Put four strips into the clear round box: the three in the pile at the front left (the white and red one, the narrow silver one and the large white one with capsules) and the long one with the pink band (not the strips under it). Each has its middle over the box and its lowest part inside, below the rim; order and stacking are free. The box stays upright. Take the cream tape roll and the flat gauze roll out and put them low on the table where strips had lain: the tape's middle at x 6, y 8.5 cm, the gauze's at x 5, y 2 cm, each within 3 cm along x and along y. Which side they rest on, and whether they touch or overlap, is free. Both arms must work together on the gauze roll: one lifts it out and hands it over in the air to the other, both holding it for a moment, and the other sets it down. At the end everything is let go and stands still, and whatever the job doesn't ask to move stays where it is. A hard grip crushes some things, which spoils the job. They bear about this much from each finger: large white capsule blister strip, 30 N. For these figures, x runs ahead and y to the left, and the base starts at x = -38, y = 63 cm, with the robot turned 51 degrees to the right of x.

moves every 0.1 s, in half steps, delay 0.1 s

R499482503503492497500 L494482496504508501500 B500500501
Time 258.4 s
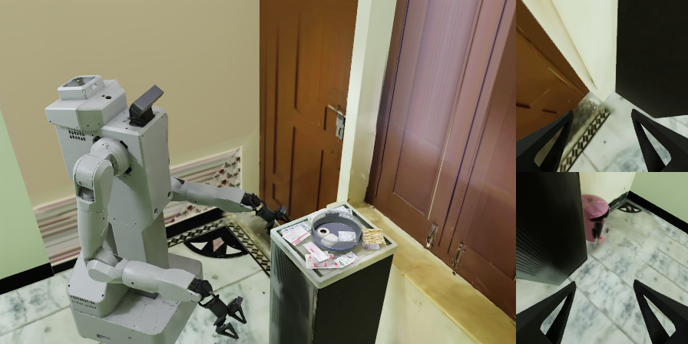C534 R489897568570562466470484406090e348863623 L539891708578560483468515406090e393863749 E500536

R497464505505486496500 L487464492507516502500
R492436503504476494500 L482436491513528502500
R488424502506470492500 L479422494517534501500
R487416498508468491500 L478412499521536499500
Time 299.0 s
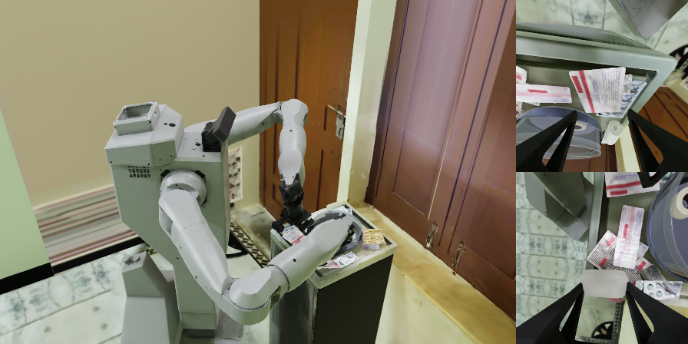C534 R562811578479594527577500563062e499764485 L544817624519597515438500578078e541748723 E494547

R498502498
R496508499
hold
hold
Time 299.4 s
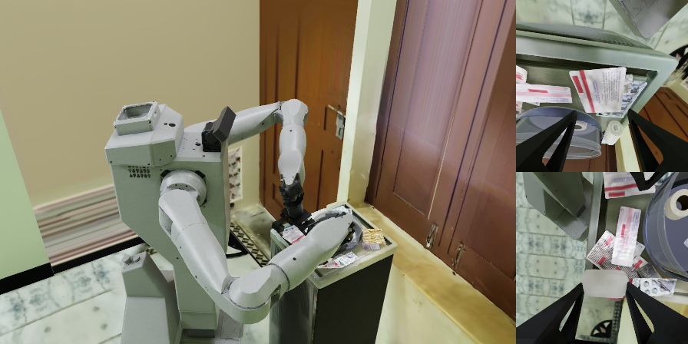C534 R561812578478594526577501563062e499763485 L544817624519597515438500578078e541748723 E494547

R500496500
R500496500
R500496500
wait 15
L500502498
L500508498
L498510498
L498510500498500500500
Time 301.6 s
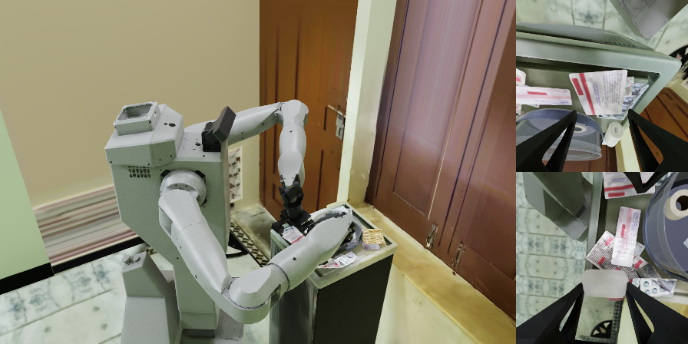C534 R561812578478594526577500563062e499763485 L544819624519597515438500578078e541749722 E494547

L500510498e499520504
L500508500
L496508503
L501504504
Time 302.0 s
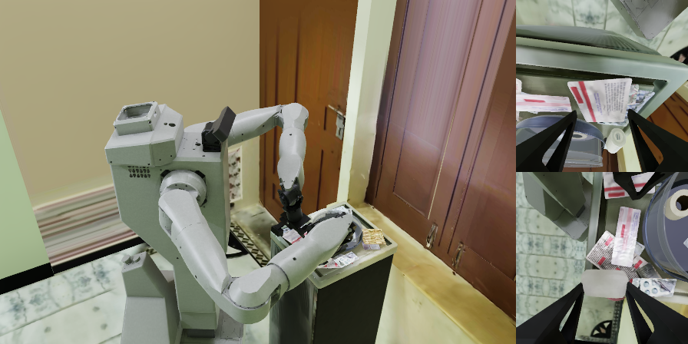C534 R561812578478594526577500563062e499763485 L544822623519597514438501579078e541753722 E494547

L501504504
L503504504
L503506504e499516504
L502508502e499520504
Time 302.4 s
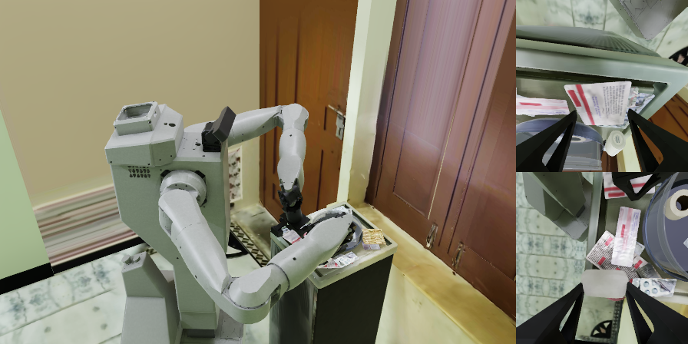C534 R561812578478594526577500563062e499763485 L544823623520597514438501579078e541754722 E494547

L500512502
L500512502
L500500500
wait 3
L500500502
L500496502
L500496502500500500495
L502498502500500500495
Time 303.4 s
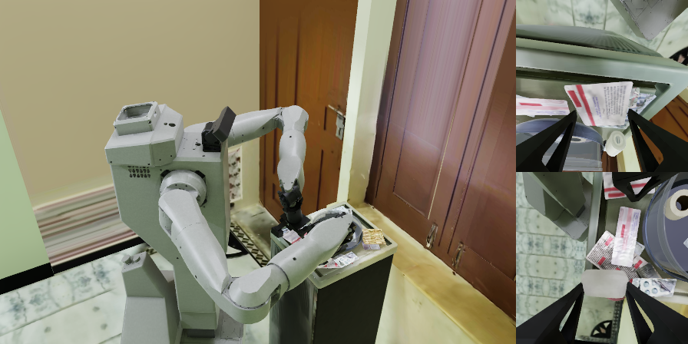C534 R561812578478594526577500563062e499763485 L544823623519597514438501578077e541756722 E494547

L502498500500500500492
L502498500500500500492
L504498501500500498492
L504498499500500498492
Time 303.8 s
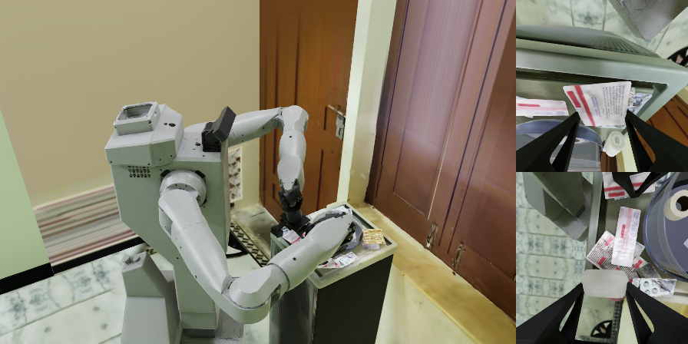C534 R561812578478594526577500563062e499763485 L543823624519597515438500578067e541756722 E494547

L504496499500500498495
L502496500500500498495
L502490500500500500506
L502484500
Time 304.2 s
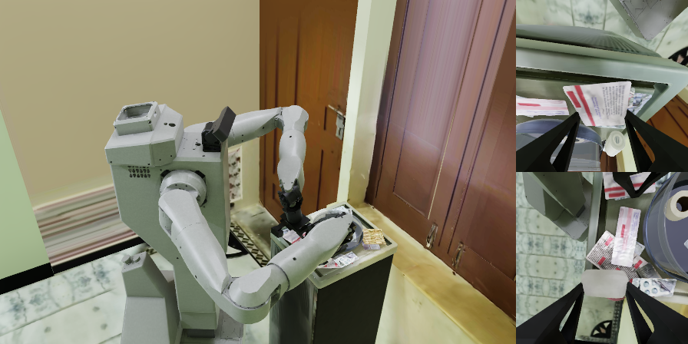C534 R561812578478594526577500563062e499763485 L544823624519597514438501578067e541754722 E494547

L498462500
L492442501
L492422501
L492416503
L493430505
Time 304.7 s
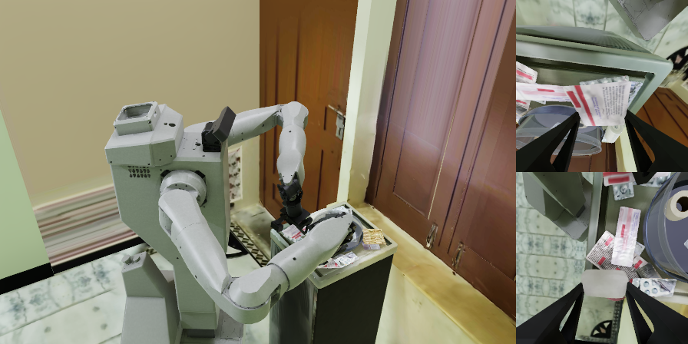C534 R561812578478594526577500563062e499763485 L543811623520597514437502578067e541749722 E494547

L495442505e492436503
L495466505e494450503
L501478504
L498486500
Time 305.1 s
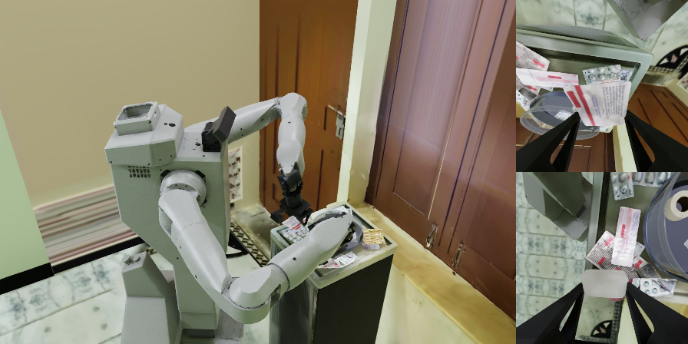C534 R561812578478594526577500563062e499763485 L543804623520597514437502578067e540741723 E494547

L492496503
L494494503
L494494503
L496496503
L496496501
L498496500
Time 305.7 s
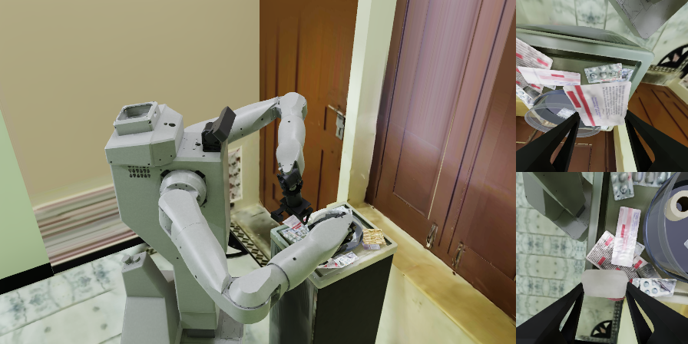C534 R561812578478594526577500563062e499763485 L543804623520597514437501578067e540741723 E494547

hold
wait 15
L516496500
L534496498498498500500
L558496496496494501500
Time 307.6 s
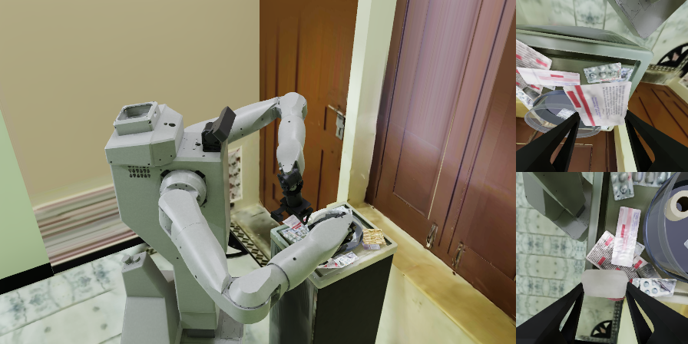C534 R561812578478594526577500563062e499763485 L545804623519597515438501578067e540741723 E494547

L572498496498492502500e500490498
L556498499498492500500e499484496
L556496497498494500500
L565490491498496500500
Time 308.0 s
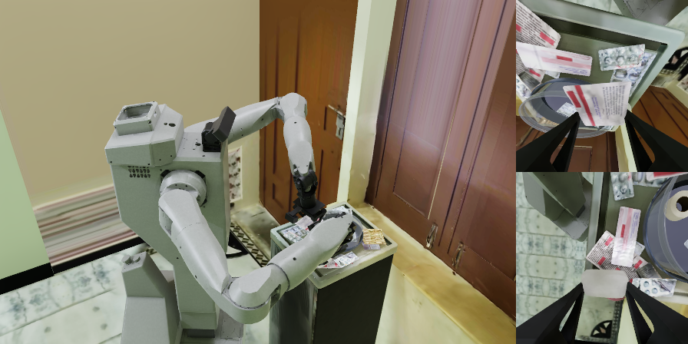C534 R561812578478594526577500563062e499763485 L556805623516598514434500575067e540742722 E494547

L580494491498494500500
L578496492498492500500
L574498492498494500500
L571498491496494501500
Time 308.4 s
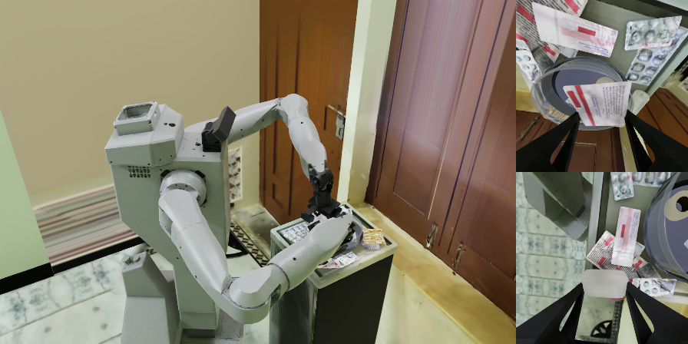C534 R561812578478594526577500563062e499763485 L570804622516598514431501572067e541742720 E494547

L569510491496494503500
L568522493498494502500
L550522493
L524534495
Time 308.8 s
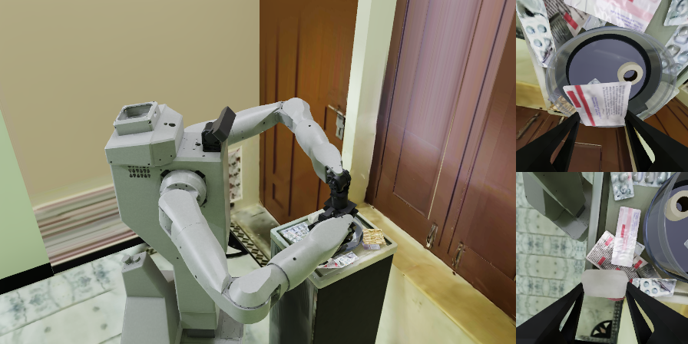C534 R561812578478594526577500563062e499763485 L585806621514598513428501569067e543746717 E494547

L507540495e503536496
L501540496e502540498
L498536498
L500524500
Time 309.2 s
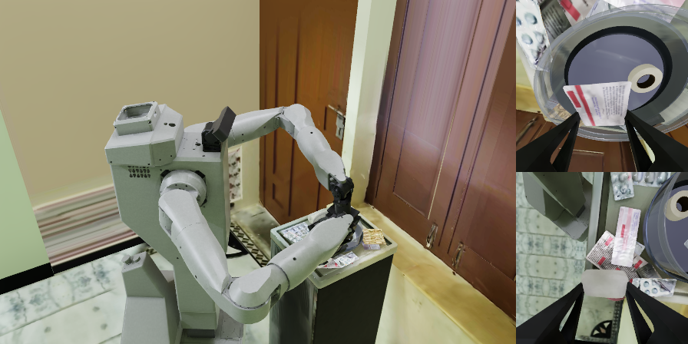C534 R561812578478594526577500563062e499763485 L585815620513598512428501570067e543751716 E494547

L504516499
L504512497
L504510497
L501510496e500520498
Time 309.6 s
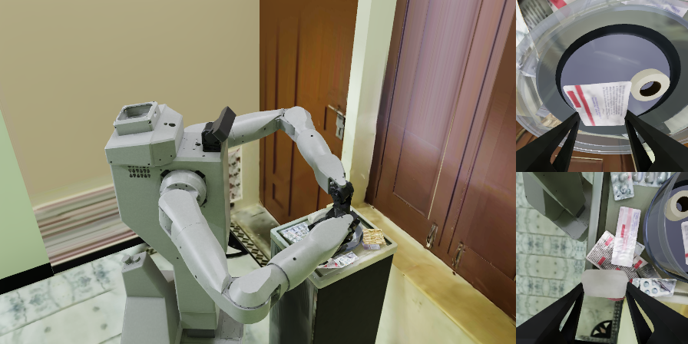C534 R561812578478594526577500563062e499763485 L586817621513598512428501570067e543754716 E494547

L502514498e500524498
L498520498
L500514502
L500502500500498500514
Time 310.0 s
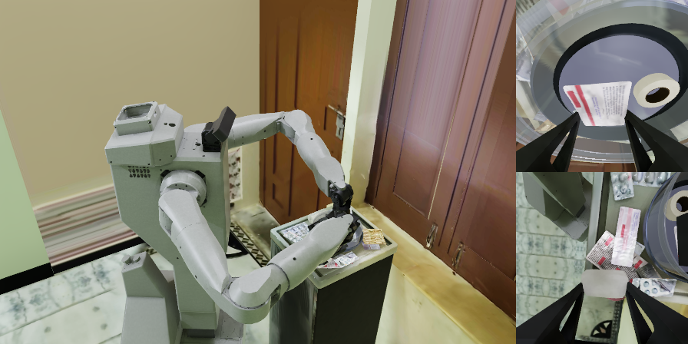C534 R561812578478594526577500563062e499763485 L586821621513598512428501570067e543757715 E494547

L502496498500498500508
L502496500
L502496500
L502496498
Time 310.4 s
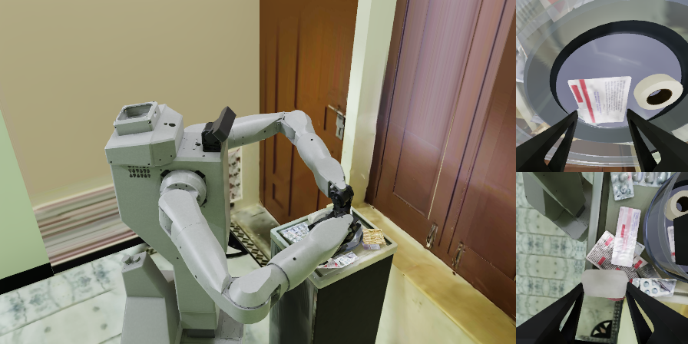C534 R561812578478594526577500563062e499763485 L586821621513598513428501569075e543757715 E494547

hold
L500496498
L500496500
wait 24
L500478500
L500458500
L498428500
L496402499
L470422500496500499516
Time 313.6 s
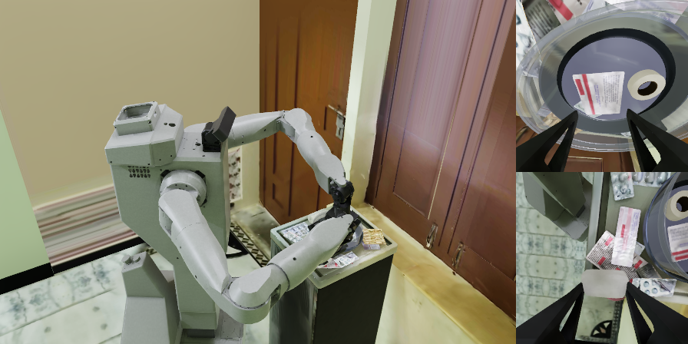C534 R561812578478594526577500563061e499763485 L585811620512598513428500569075e543754716 E494547

L444454501494500501516
L426478506495500507509
L453496508499502506500e492476519
L456498506497500504500e492474519
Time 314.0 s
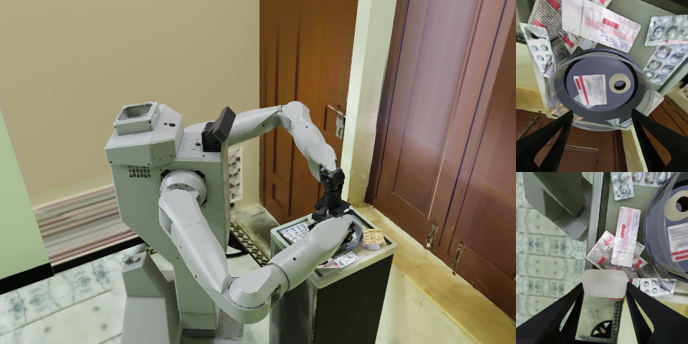C534 R561812578478594526577500563061e499763485 L573805620509599509428500570090e542749720 E494547

L444494503496500503500
L430486501492502503500
L452492502
L452498504497500504500
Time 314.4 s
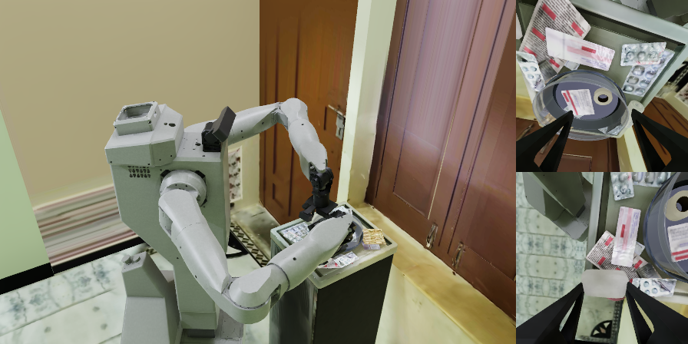C534 R561812578478594526577500563061e499763485 L563804620508600506429501570090e540748723 E494547

L440496502495498505500e492486517
L422498502495500507500e490486519
L448498505
L456498502496500503500
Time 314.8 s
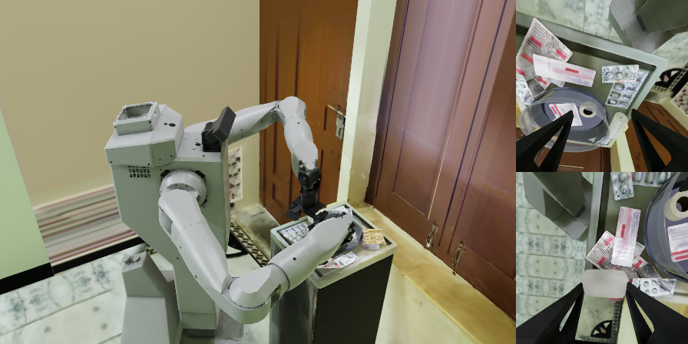C534 R561812578478594526577500563061e499763485 L549805620503600504429500570090e539748726 E494547

L444506501494500503500
L432512503493500505500
L452512502497500506500
L478526503e497504504
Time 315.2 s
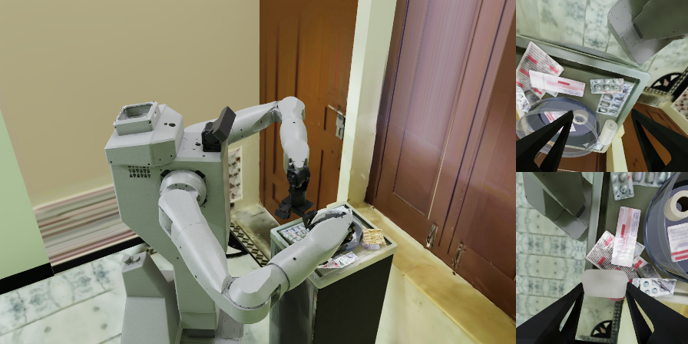C534 R561812578478594526577500563061e499763485 L539806620501600500428501570090e538749728 E494547

L494534501e498506502
L492534503
L494524499
L494522499
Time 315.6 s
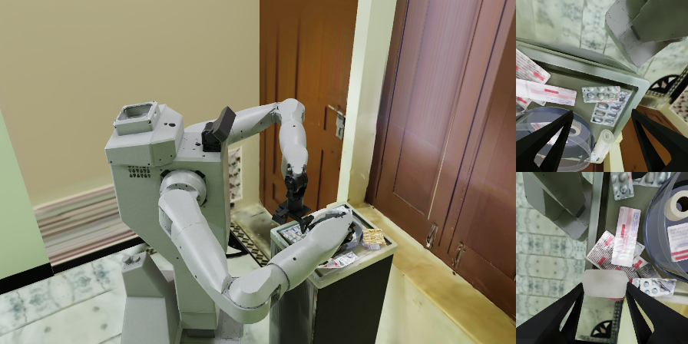C534 R561812578478594526577500563061e499763485 L539812621501600500428501569090e538751729 E494547

L494514501
L496510499
L500510498
L500514498e498522500
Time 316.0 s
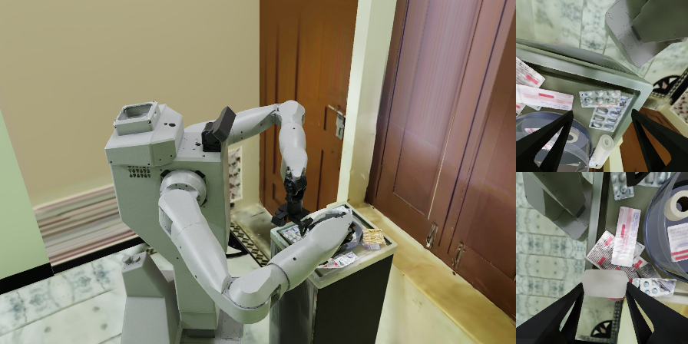C534 R561812578478594526577500563061e499763485 L538815621501600500428501569090e538754729 E494547

L498516498e498524500
L494518501
L496508501
hold
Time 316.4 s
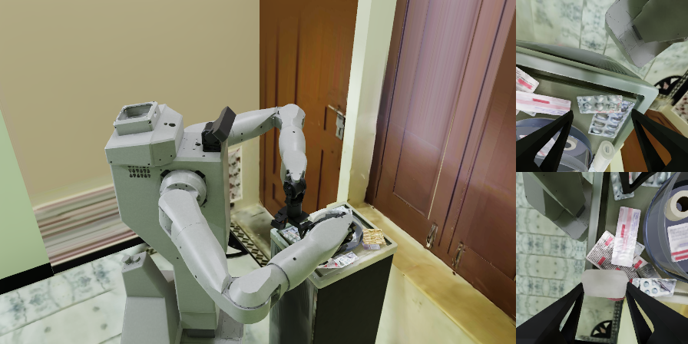C534 R561812578478594526577500563061e499763485 L537819621500600500428500569090e538758729 E494547

hold
hold
L502496500
L502496500
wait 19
L500502498
L501508496
L503508496
L501512496500498500500
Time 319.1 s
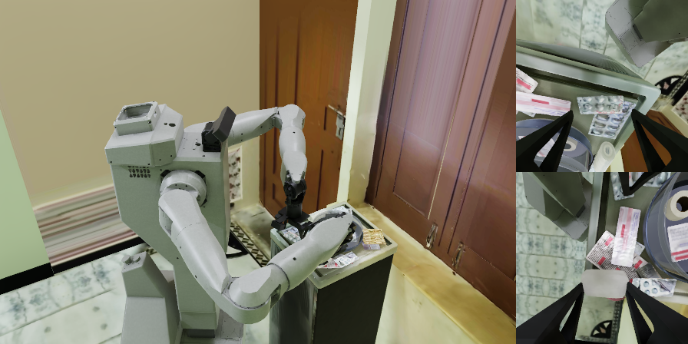C534 R561812578478594526577500563061e499763485 L538819620501600500428501569090e538758729 E494547

L501512496e498522498
L499510496e498522500
L494512499
L496510501
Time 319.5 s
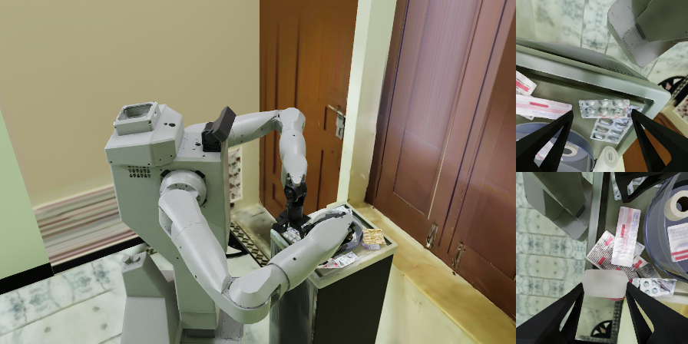C534 R561812578478594526577500563061e499763485 L539822620501600499427501569090e538762728 E494547

L498508500
L498506500
L498510498
L498512498
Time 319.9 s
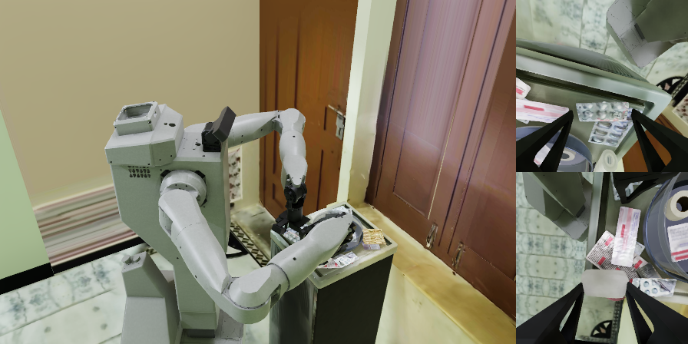C534 R561812578478594526577500563061e499763485 L539823620501600500427501569090e538762728 E494547

L500500500
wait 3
L500500500
L500496500
L500496500500500500495
L500496500500500500495
L500496500500500500492
L502496500500500498492
L502496500500500498492
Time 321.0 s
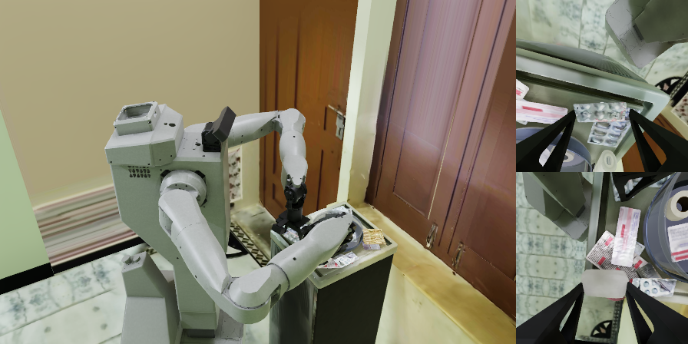C534 R561812578478594526577500563061e499763485 L538823620500600500427500569078e538762728 E494547

L504496497500500498492
L504496499500500498492
L502496500500500498492
L502496500500500500495
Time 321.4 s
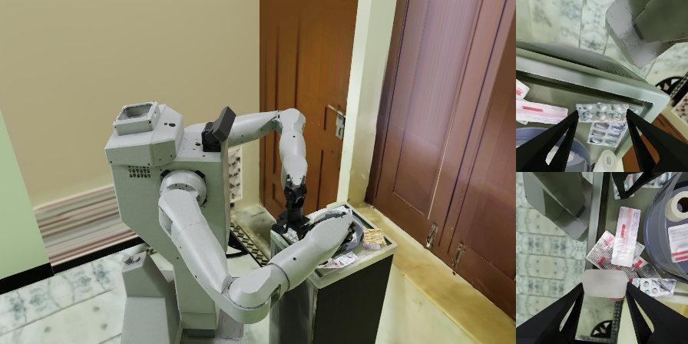C534 R561812578478594526577500563061e499763485 L538823620501600500427501569073e538762728 E494547

L502498500500500500495
L500490500500500500506
L500482500
L500462500
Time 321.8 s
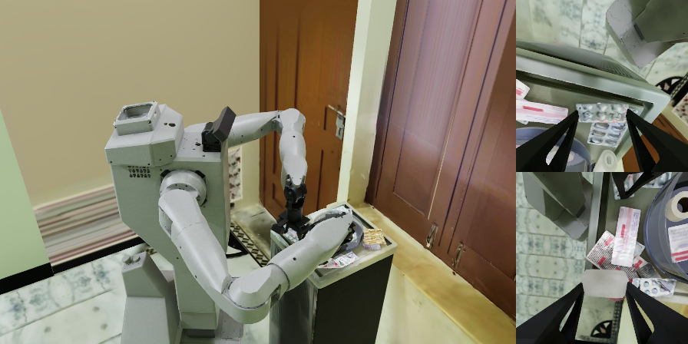C534 R561812578478594526577500563061e499763485 L538823620501600500427501569073e538761728 E494547

L498442500
L498424500
L498416502
L494428503
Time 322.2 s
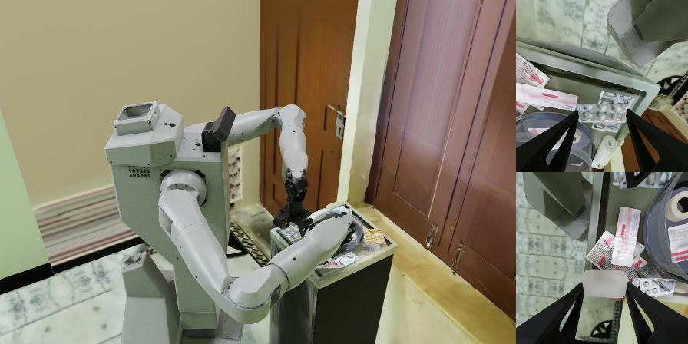C534 R561812578478594526577500563061e499763485 L539812619502600499427502569073e538756728 E494547

L494442503
L495466505e498460502
L493486505e498470502
L497490504
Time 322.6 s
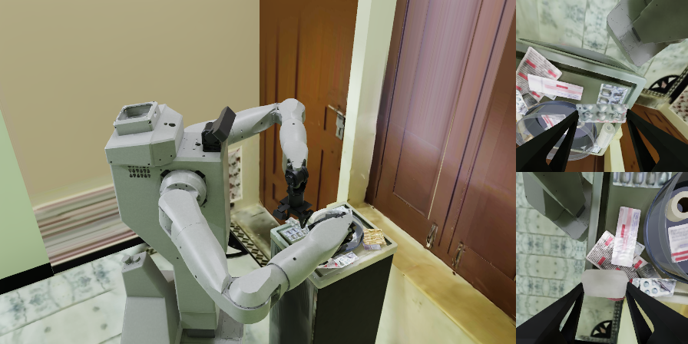C534 R561812578478594526577500563061e499763485 L539806619501600500427501568073e538751728 E494547

L494488503
L492492503
L492492503
L496494503
L498494502
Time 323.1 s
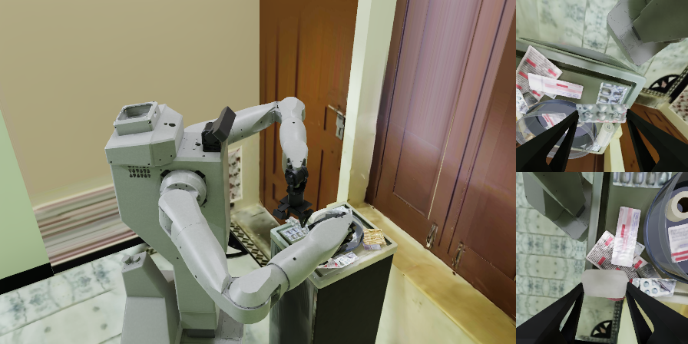C534 R561812578478594526577500563061e499763485 L539805620502600500427502568073e538749728 E494547

L498496502
L498496500
L498496500
L498496500
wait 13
L518498500500502500500
L536498499500506500500
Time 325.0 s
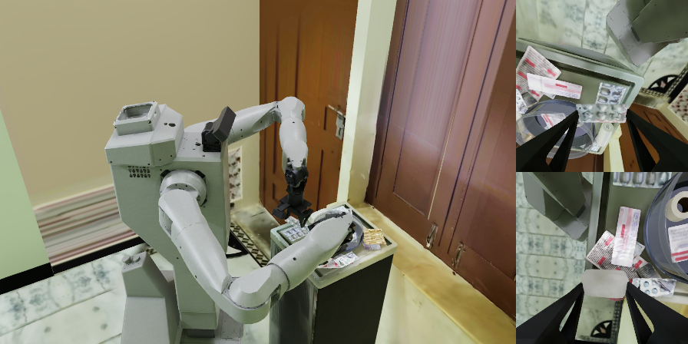C534 R561812578478594526577500563061e499763485 L539805620501600500428501569073e538749728 E494547

L559498500500508500500
L570498499500508500500
L556498499500506500500e503484494
L556498499500508500500e503484492
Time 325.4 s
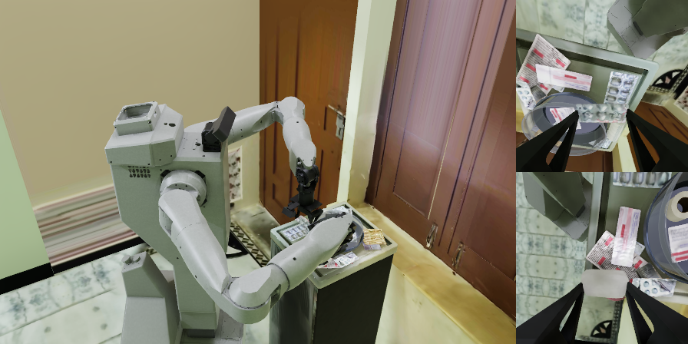C534 R561812578478594526577500563061e499763485 L550804620500600500431501572073e538749728 E494547

L564496496500512498500
L578492492500510498500
L578494496500510498500
L576496496500512498500
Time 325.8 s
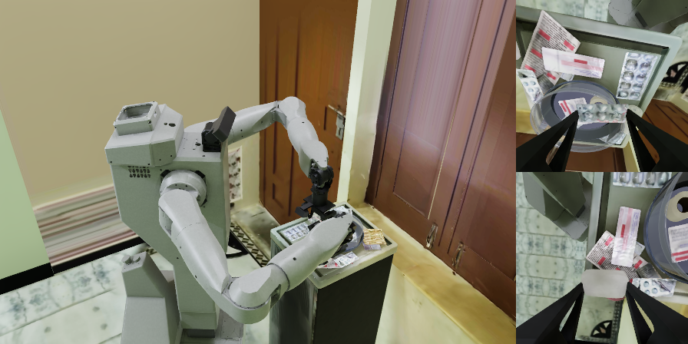C534 R561812578478594526577500563061e499763485 L564805620500600499437501578073e539748726 E494547

L574498496500512500500
L572508496500510500500
L570518497500510500500
L554520497500510500500
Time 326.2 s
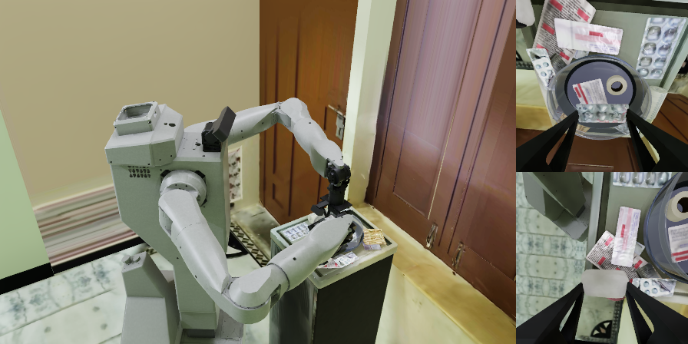C534 R561812578478594526577500563061e499763485 L579804620501600499444501583073e541749722 E494547

L530536496e508532485
L511544494e505538489
L501548494
L499536496
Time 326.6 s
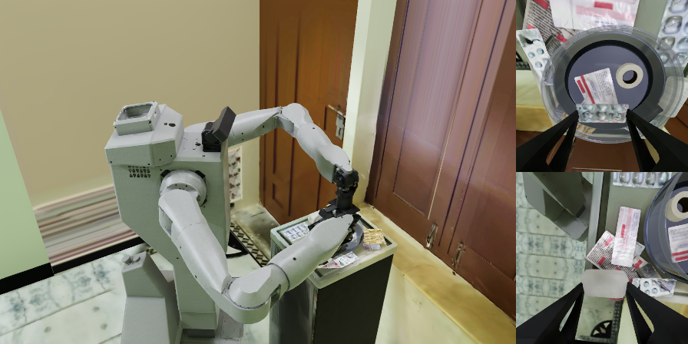C534 R561812578478594526577500563061e499763485 L583812620500600499445501584073e542754721 E494547

L503522496
L501518496
L501518494
L501514494e501522494
